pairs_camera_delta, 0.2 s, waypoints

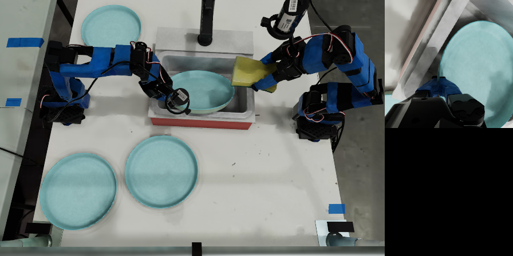R 144 -118 538, -66 10 75, 23 -92 32, 43. L -54 -86 644, 28 33 90, 84 -54 -6, 3. Camera 669, 1 -34 -94

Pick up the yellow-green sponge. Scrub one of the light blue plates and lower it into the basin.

R: rotation rx=+0.0 ry=-0.1 rz=+0.0 grip=-2 | L: position x=-1 y=+1 z=+0 rotation rx=-0.1 ry=+1.7 rz=-0.6 grip=+10
